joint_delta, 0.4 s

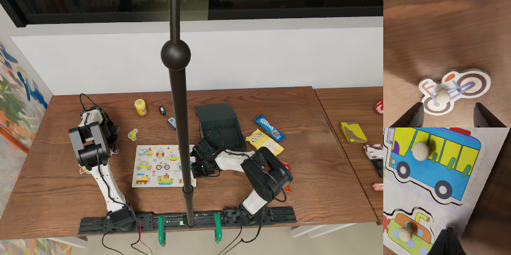R joints 37 89 36 -17 -16 24, 206 -37 20, 10 42 -90, 29 -88 -37, 0. L joints 19 123 90 -63 -3 33, 353 378 32, -12 1 -99, -24 -97 2, 40. Camera -199 1 997, 56 -3 -82, -5 -100 0

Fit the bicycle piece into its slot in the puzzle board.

R500501489495506496500 L501508499515494517501
